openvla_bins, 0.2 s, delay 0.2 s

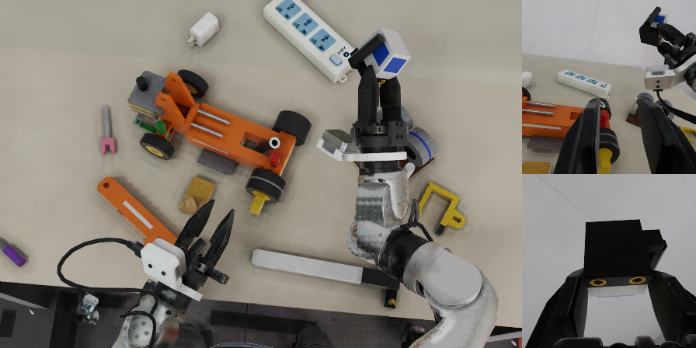R 155 -127 796, -3 -100 -4, -69 5 -72, 40. L -53 50 796, 48 -85 20, 84 39 -37, 26. Camera 935, 0 -32 -95

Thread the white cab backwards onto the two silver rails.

109 141 130 145 155 95 76 128 128 128 129 126 128 79
